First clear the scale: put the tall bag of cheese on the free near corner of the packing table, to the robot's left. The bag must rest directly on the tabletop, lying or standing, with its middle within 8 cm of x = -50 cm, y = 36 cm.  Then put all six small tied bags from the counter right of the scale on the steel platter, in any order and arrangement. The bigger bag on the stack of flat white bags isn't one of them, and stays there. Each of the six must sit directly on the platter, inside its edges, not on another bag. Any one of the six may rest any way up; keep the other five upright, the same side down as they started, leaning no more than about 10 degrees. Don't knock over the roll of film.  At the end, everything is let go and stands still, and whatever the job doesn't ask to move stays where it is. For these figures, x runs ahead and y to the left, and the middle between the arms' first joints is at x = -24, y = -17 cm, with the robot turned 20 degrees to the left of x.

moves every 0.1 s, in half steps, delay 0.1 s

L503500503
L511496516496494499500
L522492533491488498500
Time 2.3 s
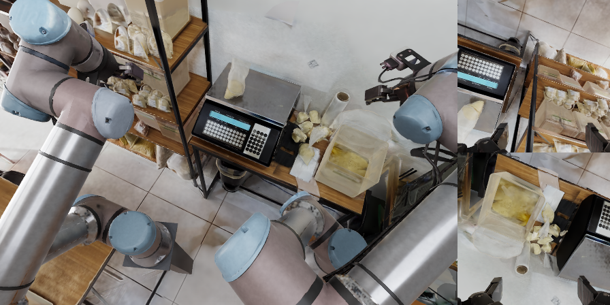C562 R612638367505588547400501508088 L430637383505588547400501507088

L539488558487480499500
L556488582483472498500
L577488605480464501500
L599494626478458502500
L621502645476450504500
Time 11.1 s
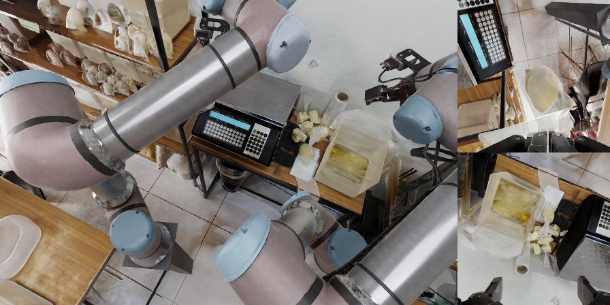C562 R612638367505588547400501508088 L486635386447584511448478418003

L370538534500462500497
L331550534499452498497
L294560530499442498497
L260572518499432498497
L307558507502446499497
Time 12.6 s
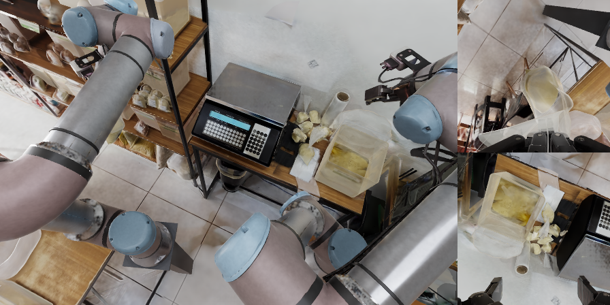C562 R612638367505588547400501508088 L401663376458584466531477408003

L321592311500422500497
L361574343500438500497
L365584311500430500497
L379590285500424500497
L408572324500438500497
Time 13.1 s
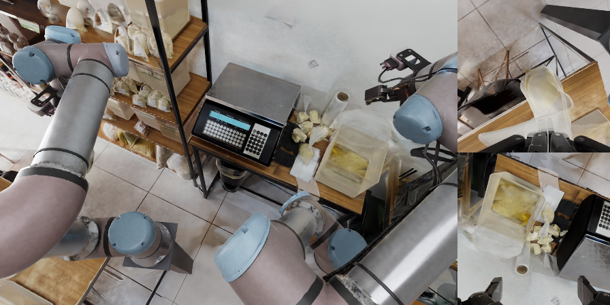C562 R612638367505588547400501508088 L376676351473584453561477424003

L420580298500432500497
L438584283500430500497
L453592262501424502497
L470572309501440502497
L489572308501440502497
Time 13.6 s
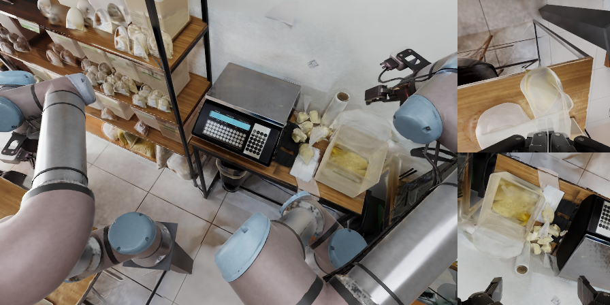C562 R612638367505588547400501508088 L364689320492584447585477452003

L505570316500440500497
L518572317500440500497
L529568326500442500497
L535562347500448500497
L534550376500458500497
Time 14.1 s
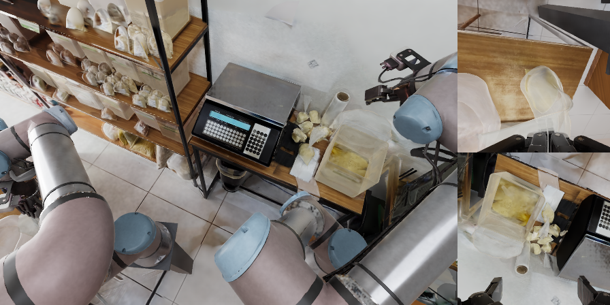C562 R612638367505588547400501508088 L364699292509584446595478480003

L528536412500470500497
L518524443500480500497
L510512468500488500497
L506506484501494502497
L502502491
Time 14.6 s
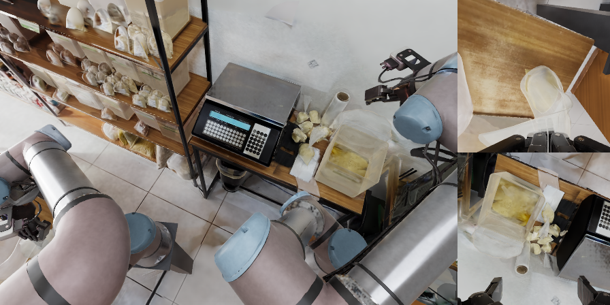C562 R612638367505588547400501508088 L368705279517584448597477495003

L501500496
hold
L499510498
L499520498
L500528500
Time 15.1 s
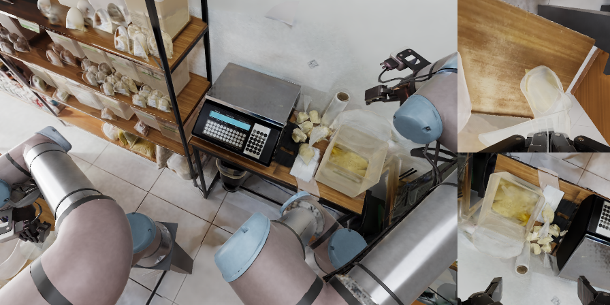C562 R612638367505588547400501508088 L368705278517584449597478496003

L500534500
L500534500
L500532500
L500524500499500498540
L500516500499500498540
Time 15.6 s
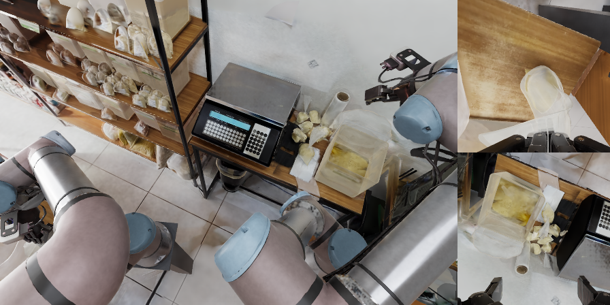C562 R612638367505588547400501508088 L368710278516584449598478496003

L500508500499500498540
L500504500500500500540
L500502500500500500540
L501502502500500500537
L498490507500500500523
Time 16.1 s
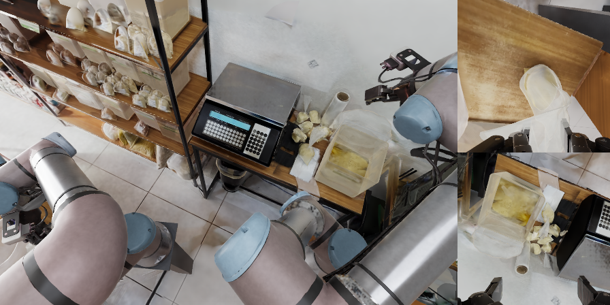C562 R612638367505588547400501508088 L368711278517584449597478496040

L495478514500500500517
L490450530500500500515
L486426545500500500506
L487404558
L489388565
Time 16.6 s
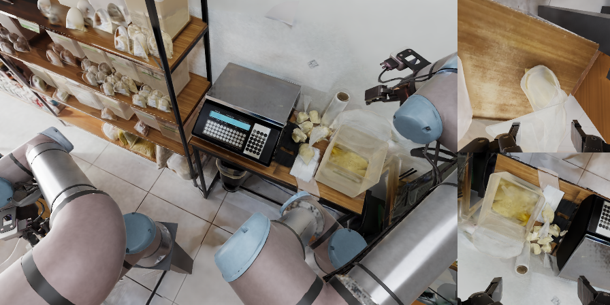C562 R612638367505588547400501508088 L367707281517584449597478496060

L498374567
L508364568
L517358568
L525354568
L520388550
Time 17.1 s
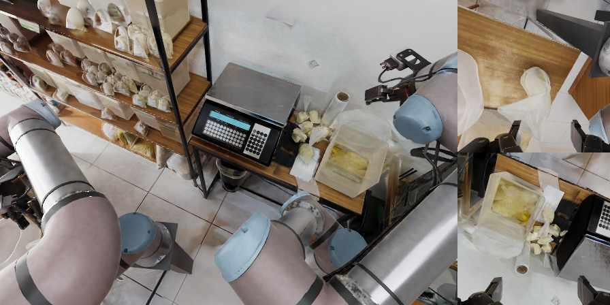C562 R612638367505588547400501508088 L367688291517584448597478496060

L515422533
L509454518
L505476509
L502486506
L501492502
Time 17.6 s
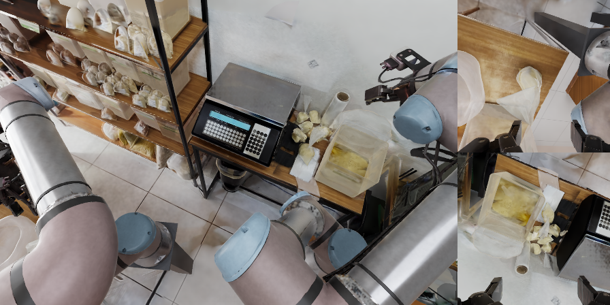C562 R612638367505588547400501508088 L369677296517584448597478496060

hold
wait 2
L499504498
L499504498
L499504498
L499504498
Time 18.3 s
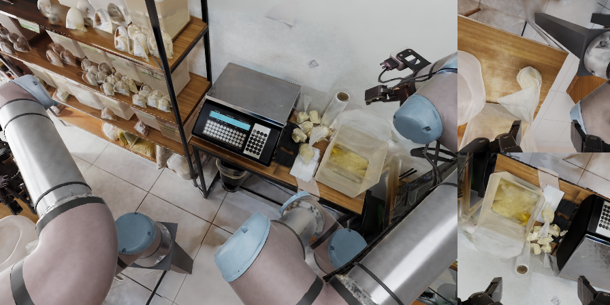C562 R612638367505588547400501508088 L369676297517584449597478496060

hold
hold
hold
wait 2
R500500500500500500475
R500500500500500500475
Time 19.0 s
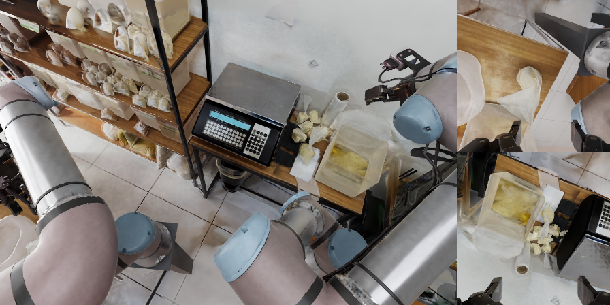C562 R612638367505588547400501508088 L369677296517584449597478496060

R500500500500500500475
hold
R500500500500500500482
hold
hold
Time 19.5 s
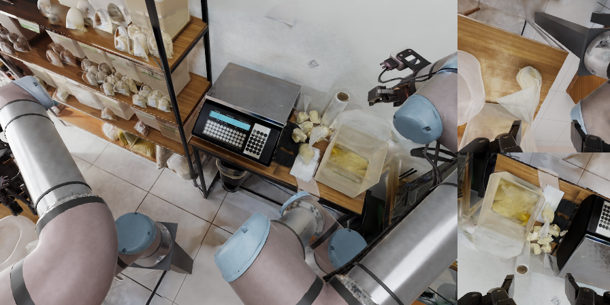C562 R612638367505588547400501508062 L369677296517584449597478496060

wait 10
R503502503
R511512518495504505500
R525526537492508510500
R538546564486514516500
R548570593479520522500
R554600620472524526500
R552632645466528528500
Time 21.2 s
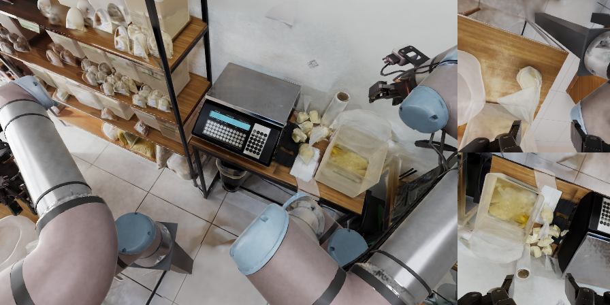C562 R616643373502591542401496513062 L369677296517584449597478496060

R546668666460532528500
R530706683455536525500
R517670645465528518500
R499696648462530514500
R480724647461532509500
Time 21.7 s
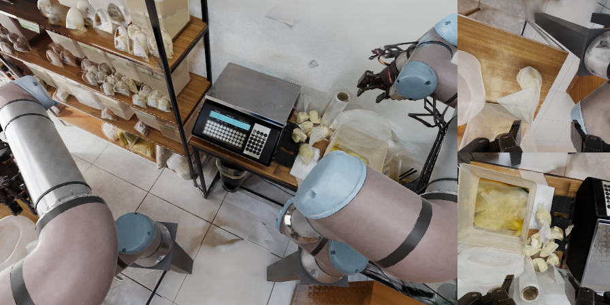C562 R623667397494597524406486531062 L369677296517584449597478496060

R480682615469524507500
R462716618464526504500
R444742615463528500500
R452696588470522498500
R436720584468524496500
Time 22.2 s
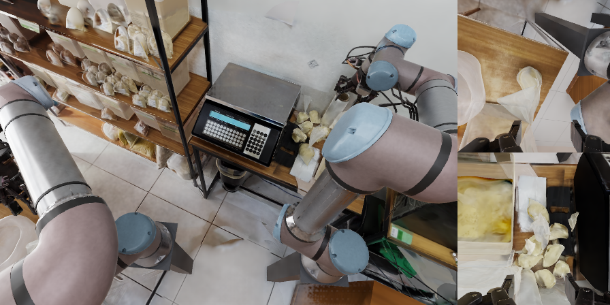C562 R619698415492600506412490546062 L369677296517584449597478496060

R426732572469522492500
R438684554476518494500
R432692546475518492500
R432682533477516492500
R435670526479514491500
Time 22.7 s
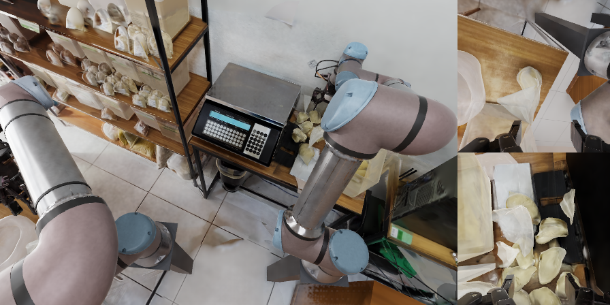C562 R609728426495600492417500556062 L369677296517584449597478496060

R447638517483512492500
R463594510490508494500
R479556506495504495500
R488530503
R494514502
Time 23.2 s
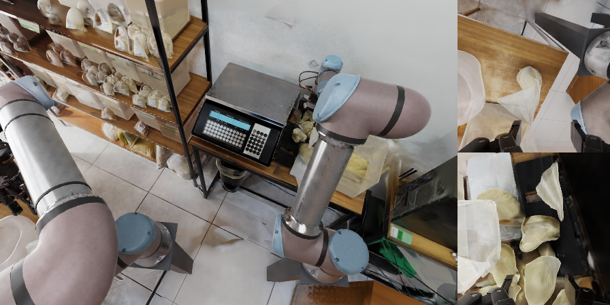C562 R602747428498599485421508561062 L369677296517584449597478496060

R496508501
R498504501
hold
hold
hold
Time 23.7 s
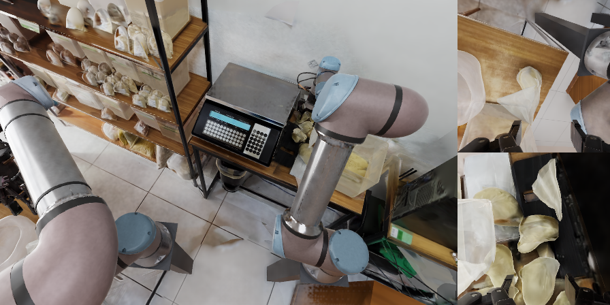C562 R602748428499599484421509561062 L369677296517584449597478496060

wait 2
R501508502497500503500
R501518502491500505500
R500528500491500505500
R499534498493500504500
R501536496
R501538496
R501538496
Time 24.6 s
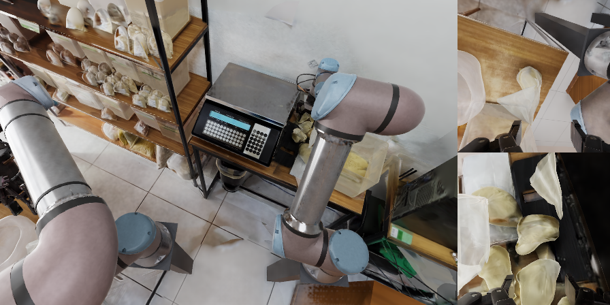C562 R601752428497598481421509560062 L369677296517584449597478496060

R500538494
R500536492
R500532492
R500524494500500500460
R500516494500500500460
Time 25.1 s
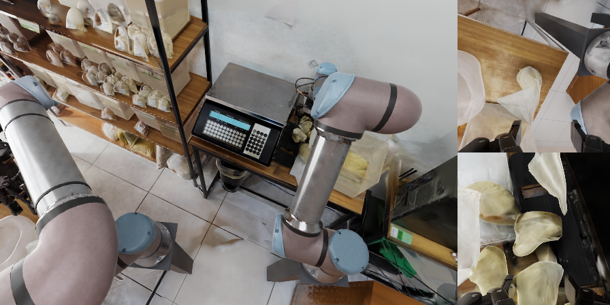C562 R601758428497598481421509560062 L369677296517584449597478496060

R501510496500500500460
R501506496
R501504498500500500460
R501504496500500500460
R501504496498500501460
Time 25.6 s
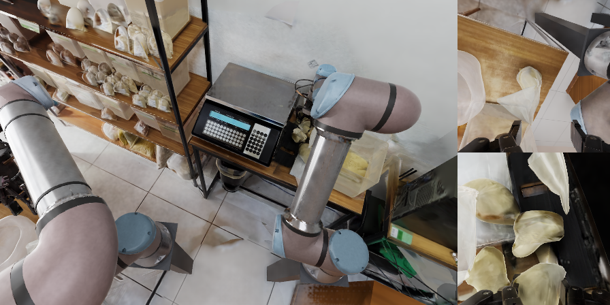C562 R601759427497598481421509560046 L369677296517584449597478496060

R501502498498500501460
R501492498
R501482498
R500454500
R501426502
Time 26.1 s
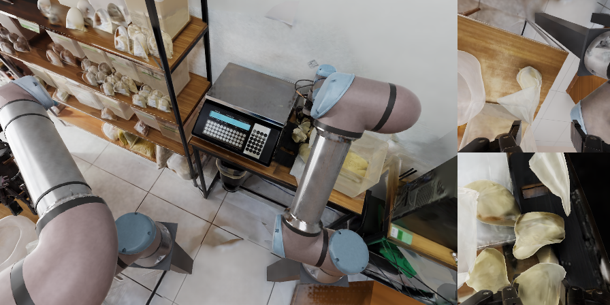C562 R601759427497598480421510560046 L369677296517584449597478496060

R501392504
R501368504
R501346502
R501332502
R501322502
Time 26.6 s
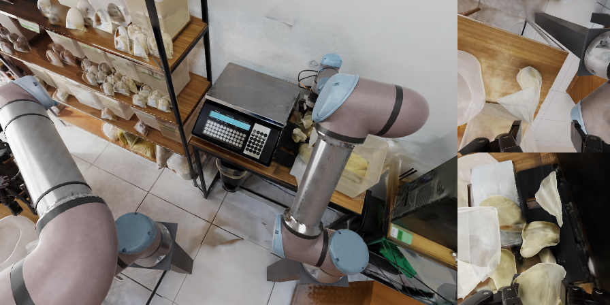C562 R601744427497598480421510560046 L369677296517584449597478496060

R499316502
R498358501
R477362508
R457366516
R423370528
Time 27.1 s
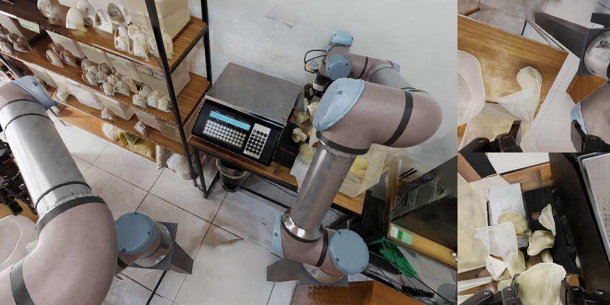C562 R601720427497598480421510560046 L369677296517584449597478496060

R398372536
R413404530
R435434522
R462460513
R479478506
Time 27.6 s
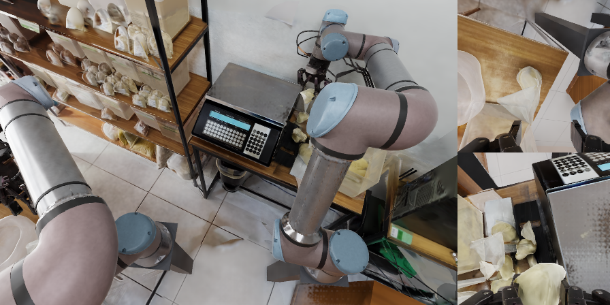C562 R588704432497598480421510560046 L369677296517584449597478496060

R490488503
hold
R506502498
R508504498
R508506498
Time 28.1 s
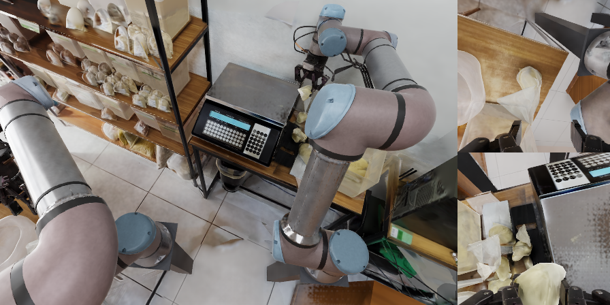C562 R586702432497598480421510560046 L369677296517584449597478496060

R508506498
R506506498
R504504499
hold
hold
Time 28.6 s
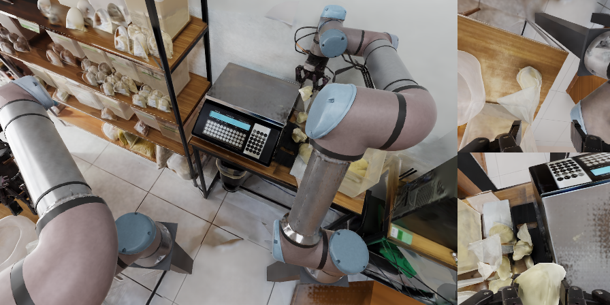C562 R587702432497598480421509560046 L369677296517584449597478496060

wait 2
R470502512
R393506542
R283514572502500499490
R298512566
R210522569
R272518546
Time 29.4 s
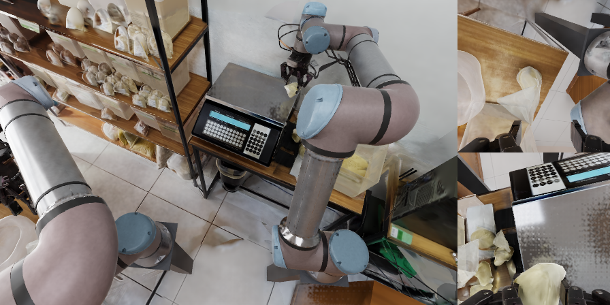C562 R570704438497598481421510560046 L369677296517584449597478496060

R207526537
R273520521
R243524508
R273522498
R328518493
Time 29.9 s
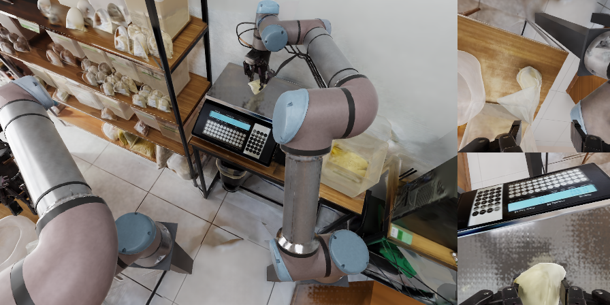C562 R532707444497598481421509560046 L369677296517584449597478496060

R384512494
R436508495
R466504497
R483502498
R491500498
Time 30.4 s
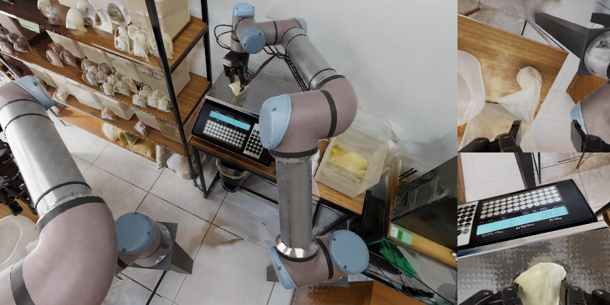C562 R515709443497598481421509560046 L369677296517584449597478496060

R496500499
hold
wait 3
R502510501
R502522501
R502528501
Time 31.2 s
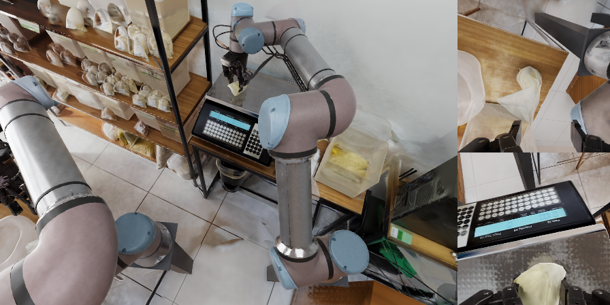C562 R514709443497598481421509560045 L369677296517584449597478496060

R502530501
R502524499498500501525
R502516499498500501525
R502510499498500501525
R502506499498500501525
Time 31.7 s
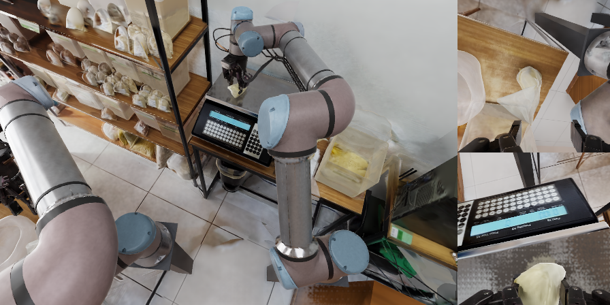C562 R514712443497598481421509560045 L369677296517584449597478496060

R504504499500500500525
R502502499500502500512
R503486503
R502470506
R525438510509506502500
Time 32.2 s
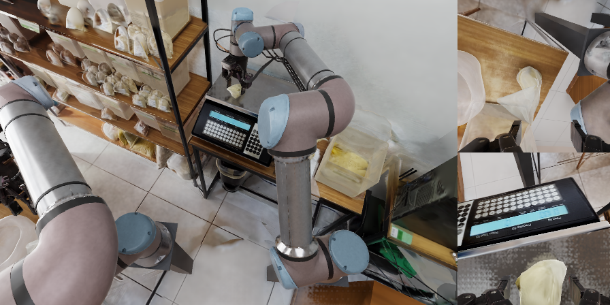C562 R514713443497598480421510560070 L369677296517584449597478496060

R549408511518510503500
R584390510531516506493
R609382505539520508493
R592408502535518505493
R566436500526512503490
